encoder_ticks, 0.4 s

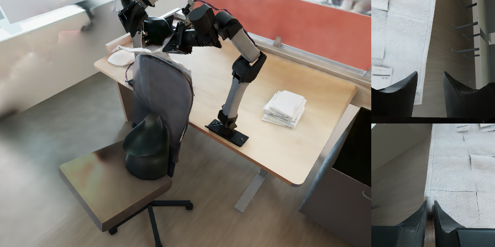R joints 156 79 126 -75 54 63, -188 -96 498, -15 95 -27, 78 -6 -63, 9. L joints -134 66 115 -68 -15 -63, -170 115 494, -45 -83 -32, -59 1 81, 35. Camera -783 -674 965, 53 44 -73, 63 -78 -1
3826,2941,3482,1194,2660,2767,9,522,2803,3358,1276,1879,1328,35

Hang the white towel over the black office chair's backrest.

3870,3001,3484,1158,2716,2757,0,539,2805,3379,1258,1891,1331,35
